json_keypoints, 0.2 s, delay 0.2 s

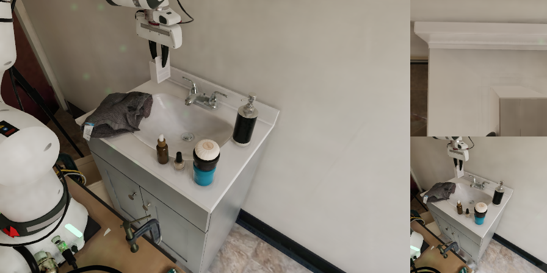R 608 181 137, 0 0 -100, -1 -100 0, 35. Camera -31 -419 548, 63 35 -69, 54 -84 7
{"arm": {"points": [608.8, 181.2, 256.5, 608.5, 208.5, 136.5, 608.2, 153.8, 136.5]}}

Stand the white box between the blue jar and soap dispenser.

{"arm": {"points": [594.9, 148.1, 324.4, 594.6, 173.9, 204.4, 594.2, 122.2, 204.4]}}
